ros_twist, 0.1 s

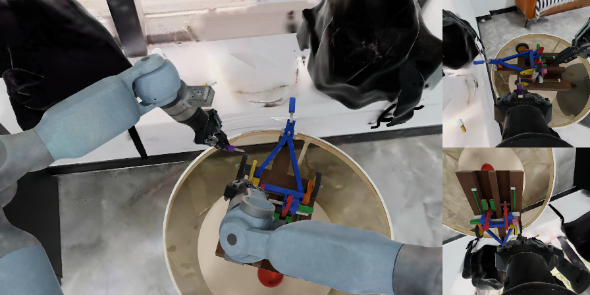R 464 97 260, 57 20 -80, -14 98 15, 3. L 549 178 213, 9 -49 -87, -99 -15 -1, 13. Camera 129 17 1232, 37 15 -92, 39 -92 0

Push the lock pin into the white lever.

right_twist: {linear: {x: 0.059, y: 0.017, z: -0.051}, angular: {x: 0.00, y: 0.00, z: 0.00}}
right_gripper: {position: 0.002}
left_twist: {linear: {x: 0.000, y: 0.009, z: -0.008}, angular: {x: 0.02, y: 0.01, z: 0.03}}
left_gripper: {position: 0.000}
